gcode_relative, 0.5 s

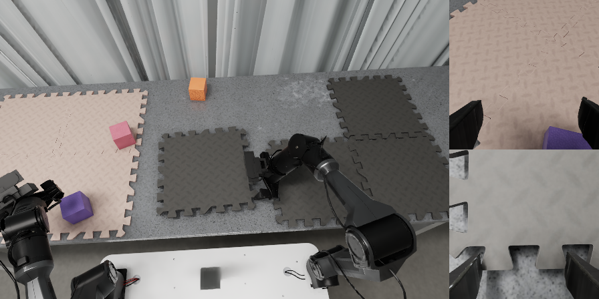R 229 -138 35, -2 44 -90, 100 4 0, 72. L 189 449 153, 62 47 -63, 60 -80 0, 87. Camera -104 -34 795, 52 -2 -85, -7 -100 -2

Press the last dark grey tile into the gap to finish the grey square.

T1 G91 G1 X29.2 Y-12.8 Z32.1 A7.0 B0.2 C-15.3 S60.6
T2 G91 G1 X0.0 Y0.0 Z0.0 A0.0 B0.0 C0.0 S87.9
